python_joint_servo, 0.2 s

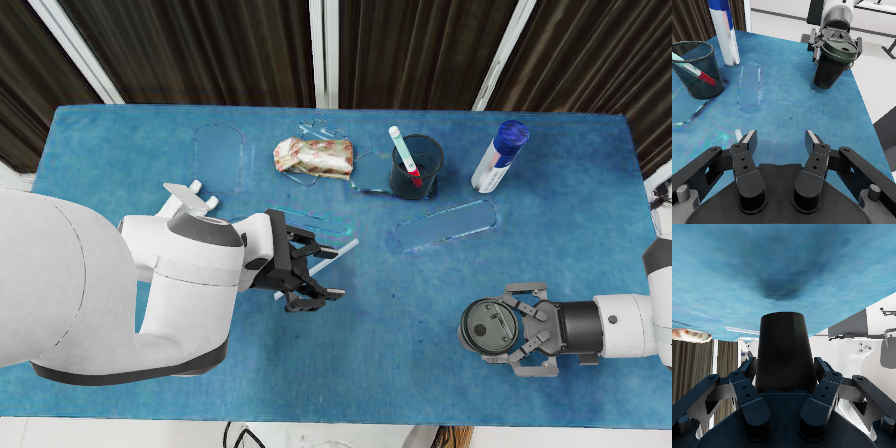R joints -49 27 22 -137 48 107 -24, 374 -218 90, -8 94 -34, -100 -8 0, 72. L joints 13 14 -24 -145 -92 137 101, 438 30 91, 16 -79 -59, -96 -27 10, 61. Camera 210 2 845, 38 4 -92, 11 -99 0
right.servo_j([-0.847, 0.466, 0.378, -2.397, 0.846, 1.860, -0.426])
right.gripper.move(0.072)
left.servo_j([0.227, 0.253, -0.425, -2.523, -1.609, 2.390, 1.756])
left.gripper.move(0.061)

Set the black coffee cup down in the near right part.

right.servo_j([-0.851, 0.528, 0.347, -2.365, 0.804, 1.866, -0.450])
left.servo_j([0.159, 0.180, -0.437, -2.567, -1.626, 2.625, 1.572])
left.gripper.move(0.034)
